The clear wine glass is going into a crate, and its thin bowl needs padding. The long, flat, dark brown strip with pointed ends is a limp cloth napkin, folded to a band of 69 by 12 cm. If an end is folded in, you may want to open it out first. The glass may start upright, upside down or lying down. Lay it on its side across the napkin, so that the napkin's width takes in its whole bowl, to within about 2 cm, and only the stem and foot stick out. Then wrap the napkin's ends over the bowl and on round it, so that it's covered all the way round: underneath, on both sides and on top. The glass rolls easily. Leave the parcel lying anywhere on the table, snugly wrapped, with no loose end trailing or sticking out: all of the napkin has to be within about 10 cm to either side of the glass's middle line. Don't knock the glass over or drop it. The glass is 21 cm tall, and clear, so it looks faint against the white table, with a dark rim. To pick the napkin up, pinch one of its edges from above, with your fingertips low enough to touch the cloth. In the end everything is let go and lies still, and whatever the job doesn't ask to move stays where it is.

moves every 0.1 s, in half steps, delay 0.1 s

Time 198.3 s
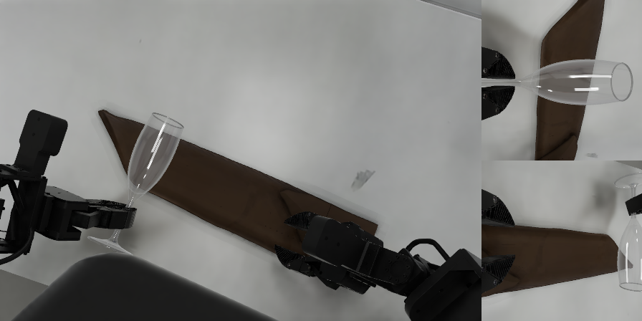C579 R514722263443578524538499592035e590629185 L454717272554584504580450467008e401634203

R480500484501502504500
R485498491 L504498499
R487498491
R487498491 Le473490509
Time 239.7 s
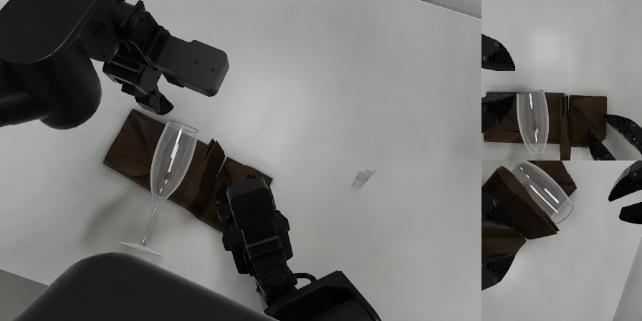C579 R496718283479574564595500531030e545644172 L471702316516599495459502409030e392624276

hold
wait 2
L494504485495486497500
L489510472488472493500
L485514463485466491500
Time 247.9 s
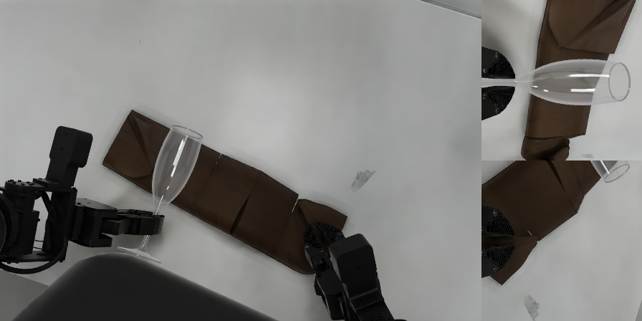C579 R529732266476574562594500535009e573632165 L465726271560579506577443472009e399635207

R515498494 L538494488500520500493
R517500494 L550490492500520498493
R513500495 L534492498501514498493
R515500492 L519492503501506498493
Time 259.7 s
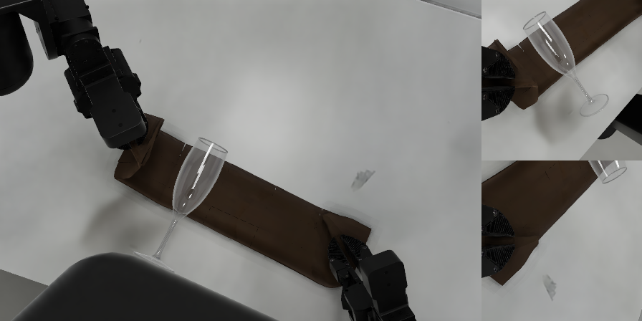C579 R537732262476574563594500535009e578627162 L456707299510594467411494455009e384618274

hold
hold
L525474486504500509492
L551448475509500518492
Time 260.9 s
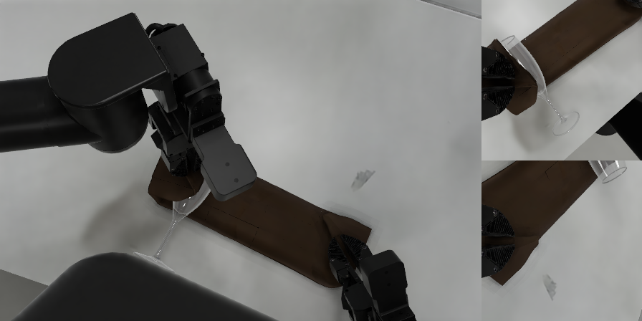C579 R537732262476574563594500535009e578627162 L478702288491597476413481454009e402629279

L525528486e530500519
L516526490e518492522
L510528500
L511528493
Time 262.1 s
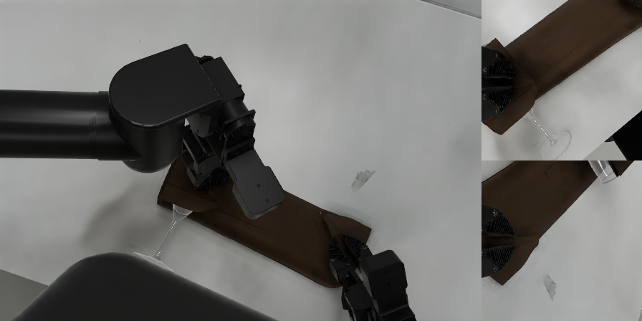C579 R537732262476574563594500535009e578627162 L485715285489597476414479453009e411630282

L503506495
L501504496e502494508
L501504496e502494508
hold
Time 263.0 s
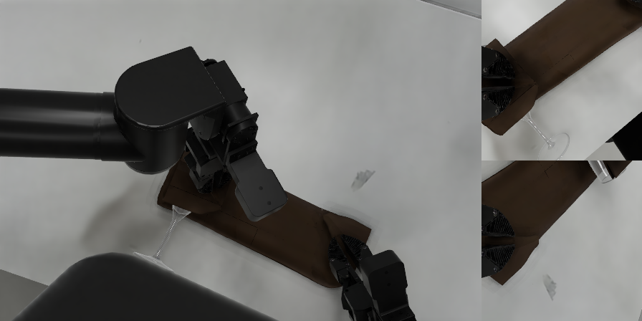C579 R537732262476574563594500535009e578627162 L485716284489597476414479454010e412630283

L500500500500500500519
L500500500500500500508
L500500500
hold
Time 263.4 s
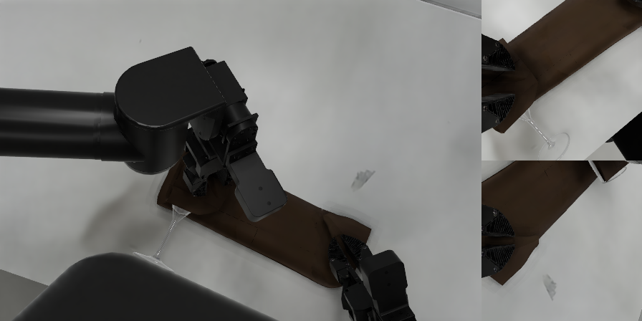C579 R537732262476574563594500535009e578627162 L485716284489597476414479454029e412630284

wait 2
L499458515
L498416527
L481428542
L457464542
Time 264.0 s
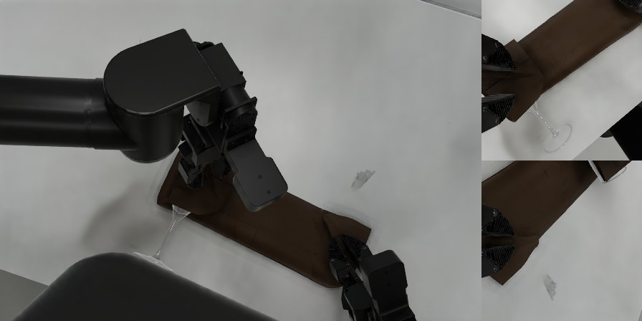C579 R537732262476574563594500535009e578627162 L484706288489596476414479454030e408626286

L439484538e450458512
L442488539e451456512
L440492540
L437494536
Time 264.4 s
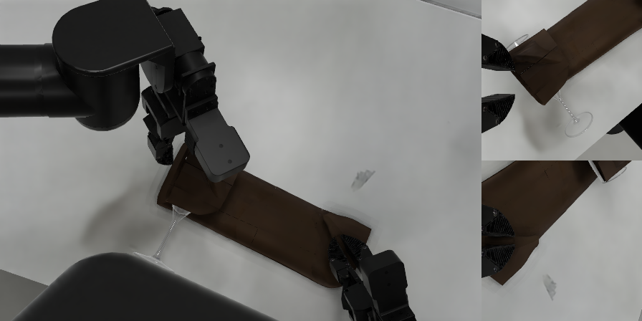C579 R537732262476574563594500535009e578627162 L472704295489596476414479454030e400619287

L437500538501496498500
L438504542501490494500
L437508538499488494500
L439518536500482492492
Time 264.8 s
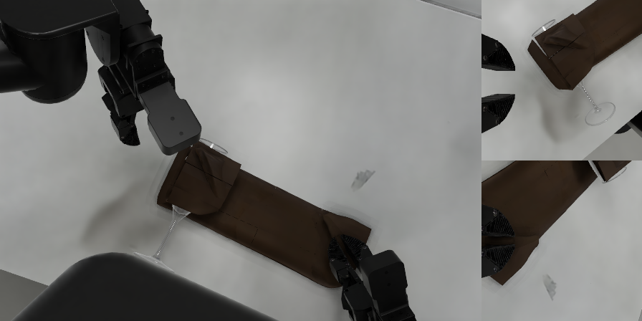C579 R537732262476574563594500535009e578627162 L458704303494597475416482450030e389612285

L443526535499474488492
L454522524498480490494
L457524527498478490492
L456532529498472484494
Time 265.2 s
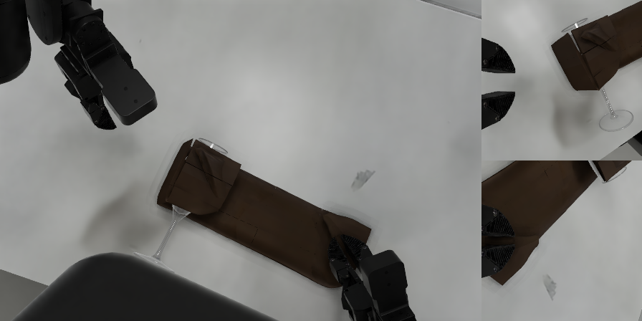C579 R537732262476574563594500535009e578627162 L450709309506596475423489437022e383608282

L460524522498480492495
L460522520498480492492
L463528526498474484493
L460522520498482492495
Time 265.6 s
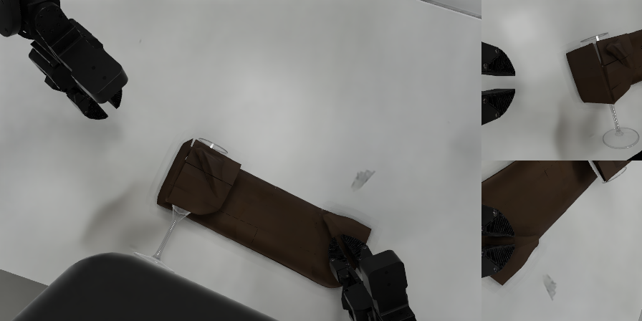C579 R537732262476574563594500535009e578627162 L442714315520595476435495424013e380607279

L465520517499484494495
L474520521499480488500
L462524520498480490500
L476514510499490496500
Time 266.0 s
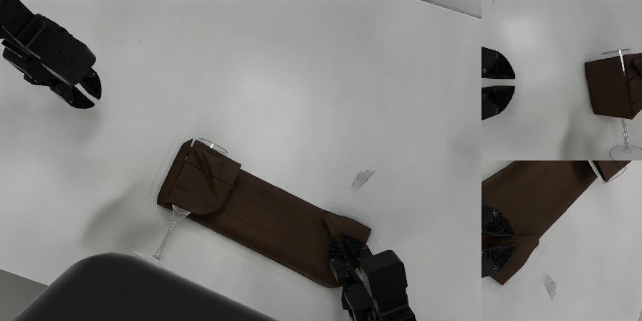C579 R537732262476574563594500535009e578627162 L435718319529593478445498417007e378606277

L483512508499492496493
L488510509499490494493
L484512510499490494500
L489510507499492494500
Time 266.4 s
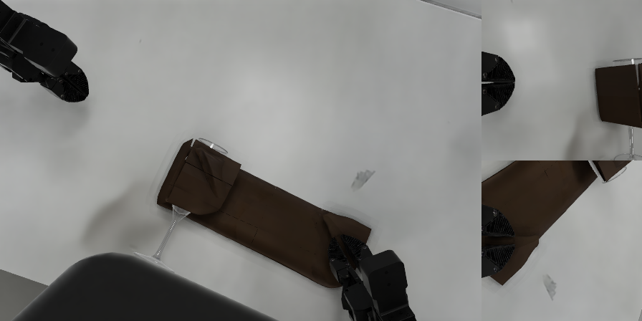C579 R537732262476574563594500535009e578627162 L432720321533592480450499413000e378607277

L491510504499494496500
L493508504499494496500
L495508505499494496500
L493508506499494496500
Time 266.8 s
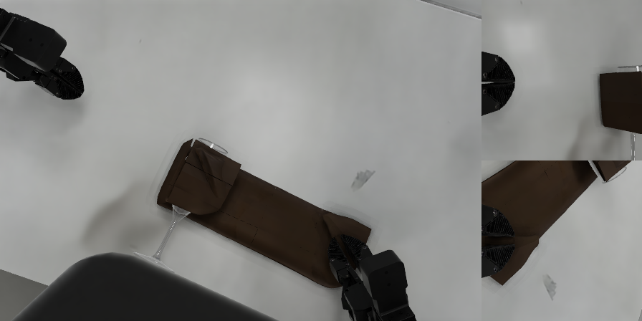C579 R537732262476574563594500535009e578627162 L430722323536591481455500411000e379608277

L497506503
hold
hold
L504500499
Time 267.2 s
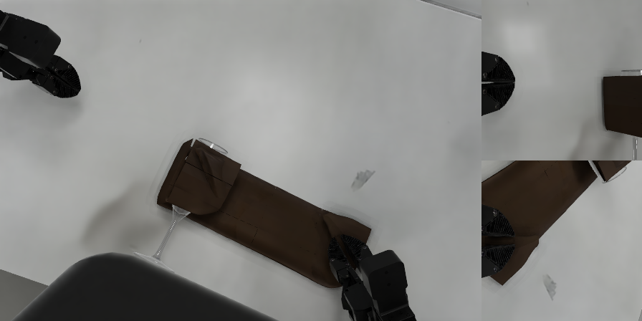C579 R537732262476574563594500535009e578627162 L429722323537591482456500410000e379609277

L504500499
hold
hold
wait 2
R485470506495498487492
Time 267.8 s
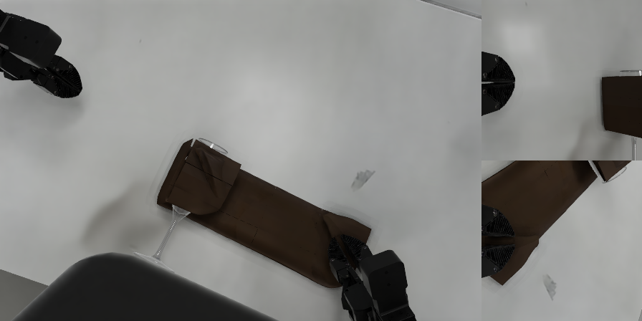C579 R537732262476574563594500535009e578627162 L429722323538591481456500410000e379609277

R470442513487496474492
R440412531497496488492
R430406540505498505492
R432414533507500513492
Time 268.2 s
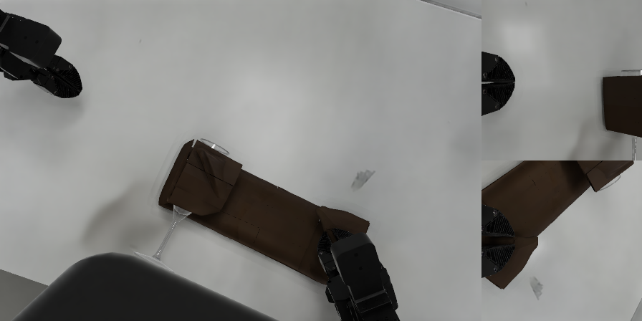C579 R529719265483579559593493537009e577629163 L429722323538591481456500410000e379609277

R434416535508500515492
R432418535509500518492
R433418539511500520492
R431424538511500520492
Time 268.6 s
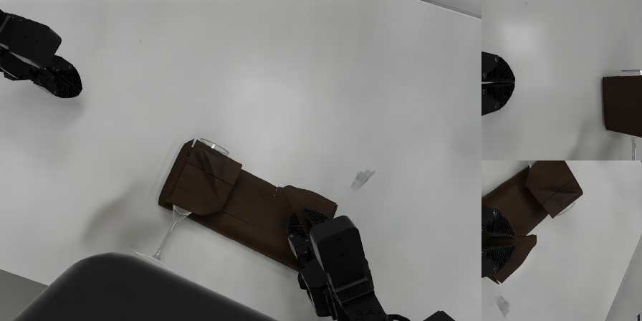C579 R516703272474573563593502537009e573631164 L429722323538591481456500410000e379609277

R427426537511500520492
R428440534509500520492
R436454532509500518492
R443462528508500515492
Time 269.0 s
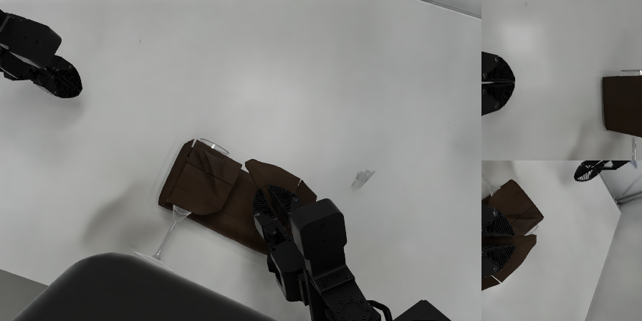C579 R504692278466566567592510537009e568634165 L429722323538591481456500410000e379609277

R441468527508500515492
R438472532508500515492
R439476529508498515492
R437484530507498513492
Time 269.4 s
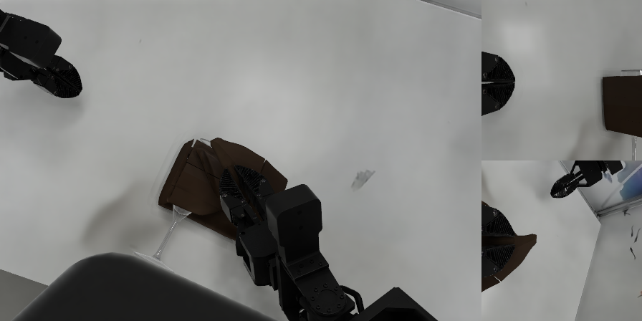C579 R491685284459557571591519538009e561639169 L429722323538591481456500410000e379609277

R433494531505500513492
R433496531505500513492
R435506530504500509492
R435516530504498509492
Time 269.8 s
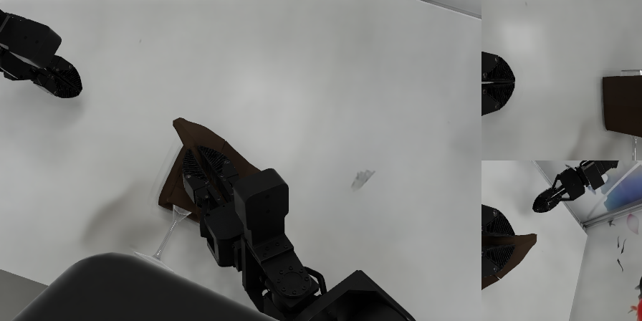C579 R480685290455552573589524538009e555643173 L429722323538591481456500410000e379609277

R437516528504498509492
R443526526
R439532527501500504492
R443534526e477514547
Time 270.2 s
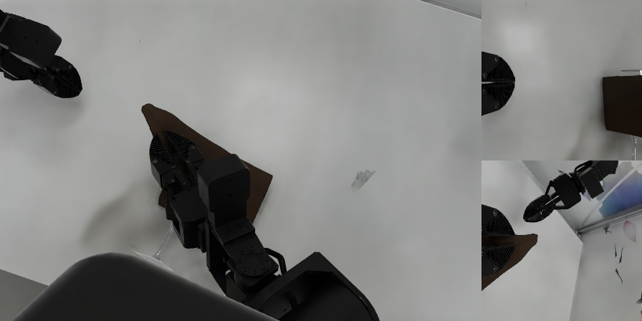C579 R468689295453548574588527539009e547646179 L429722323538591481456500410000e379609277

R452536522e489512548
R464536519
R468532514
R474526513
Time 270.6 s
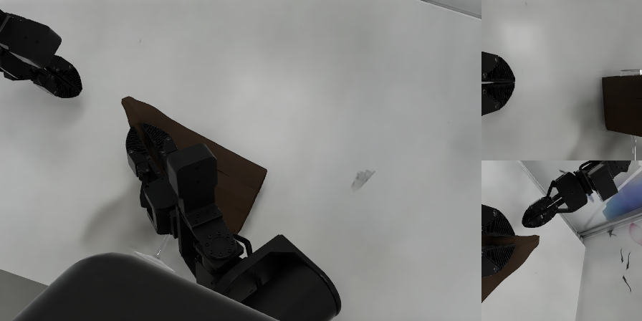C579 R459697300452547574588528539009e543648188 L429722323538591481456500410000e379609277

R483514508e507504529
R491512504e519504528
R495516505
R494518501
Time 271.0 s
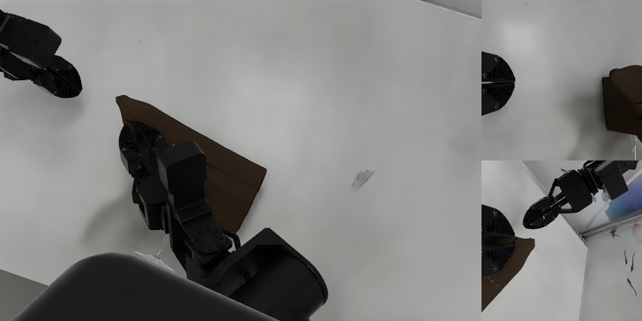C579 R457701301452547574588528539009e543649192 L429722323538591481456500410000e379609277

R494514501
R492512502e511502520
R495512503e516502525
R497514503
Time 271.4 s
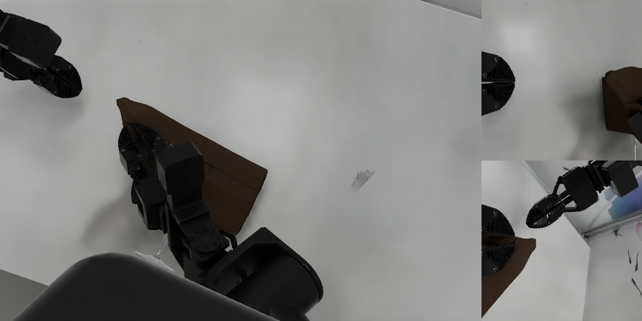C579 R456703301452547574588528539009e543649194 L429722323538591481456500410000e379609277

R496510501
R496504501
R496498501e506500509
R499496502
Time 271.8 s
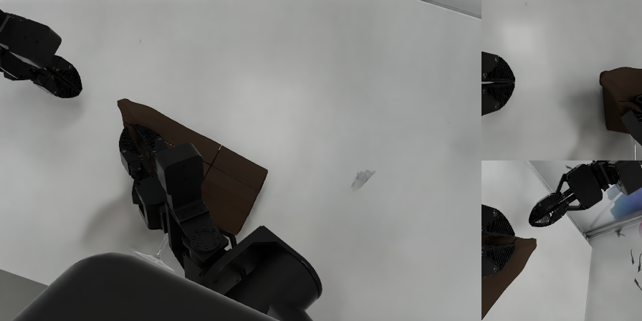C579 R456705301452548574588528539009e544649195 L429722323538591481456500410000e379609277

R500500500
hold
hold
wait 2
R498500500500500502524
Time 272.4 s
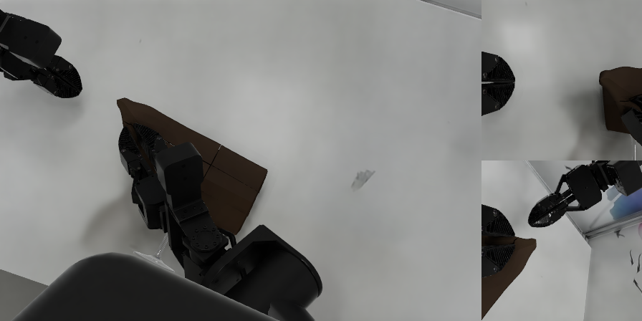C579 R455705301452547574588528539009e545649196 L429722323538591481456500410000e379609277

R500500502500500502524
R500500500500500500520
R500498500500500500508
hold
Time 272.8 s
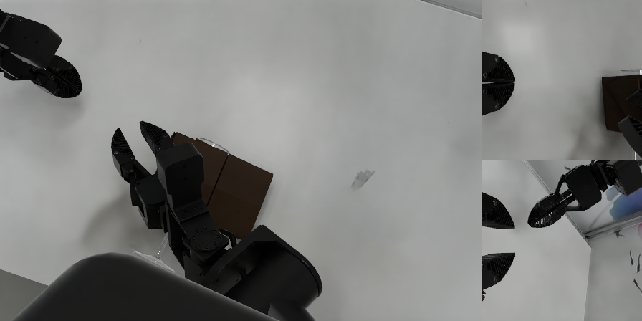C579 R455705301452547574588528539031e545649196 L429722323538591481456500410000e379609277

hold
hold
hold
R510458489
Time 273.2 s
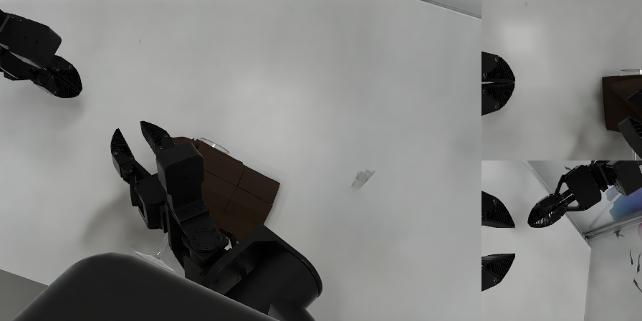C579 R455705301452547574588528539032e546649196 L429722323538591481456500410000e379609277

R518416479
R539426474
R555458472
R565484470
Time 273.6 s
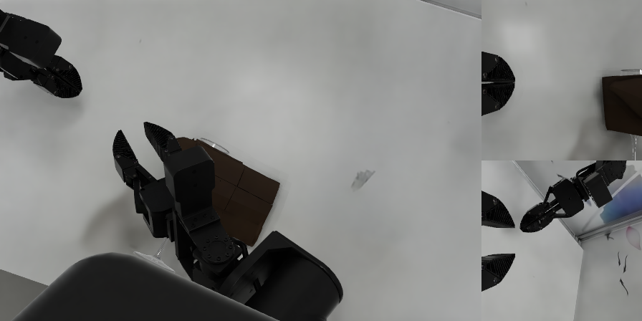C579 R461693297451547574587529539032e553648191 L429722323538591481456500410000e379609277

R563488470500500500506
R567494469500500500506
R569498471500500500505
R567500471499500496500
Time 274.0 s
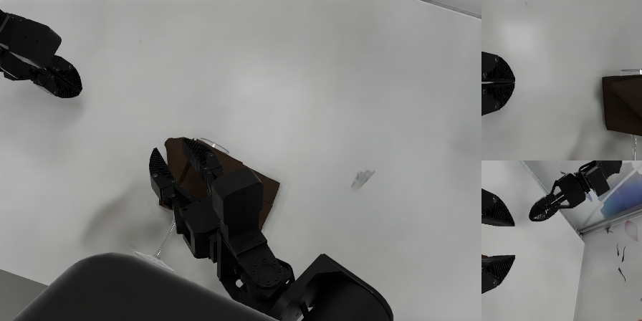C579 R475691290451547574587529540037e566643184 L429722323538591481456500410000e379609277

R568504469498500492500
R567504469496500493500
R567512469492502485500
R567518469491502480500
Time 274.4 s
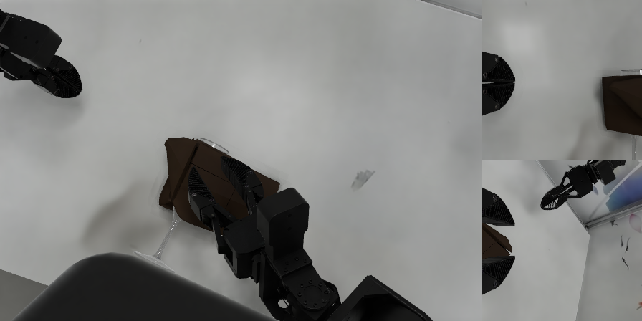C579 R489693284455552572589524539037e576637179 L429722323538591481456500410000e379609277

R555516472491500482500
R555520472490500476500
R558524469487500472500
R540514480491500482500
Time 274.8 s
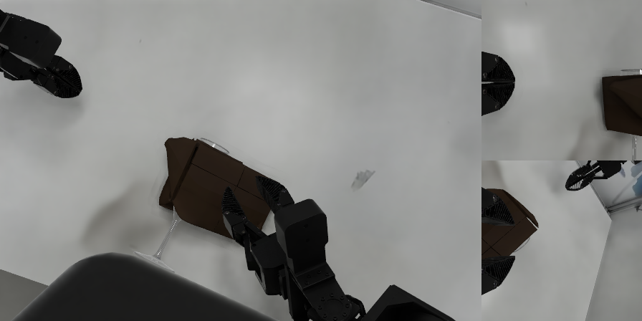C579 R499697278463563568592513537037e581633178 L429722323538591481456500410000e379609277

R540512486493500481500
R543518481490500478500
R543516481491500480500
R525506492495500489500
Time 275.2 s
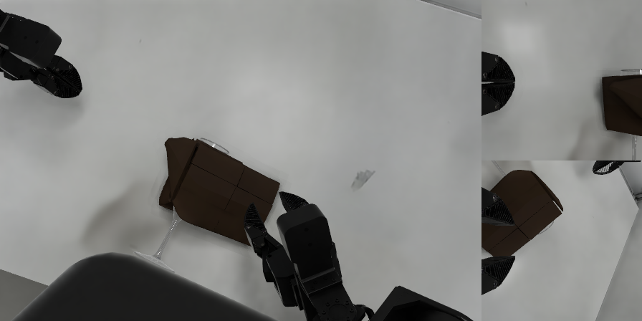C579 R508701273474574563593501537037e584632178 L429722323538591481456500410000e379609277

R521506495496500491500
R523508492496500491500
R523506492498500490500
R519506493498500490500
